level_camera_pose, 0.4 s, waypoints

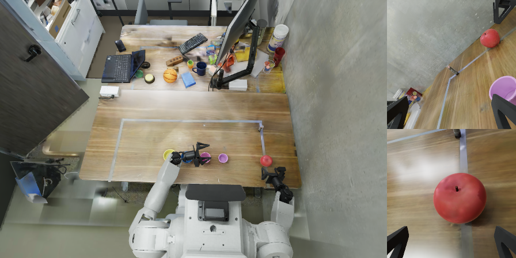R 464 1338 287, -14 52 84, 97 25 1, 89. L 76 1251 379, 98 -1 19, 13 75 -65, 88. Camera 1414, -1 92 39, 100 1 0
R616835322486552584597525501089 L519813345598499519513575435088

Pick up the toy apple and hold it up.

R619836322487552584597525499090 L519813345598499519513576437090
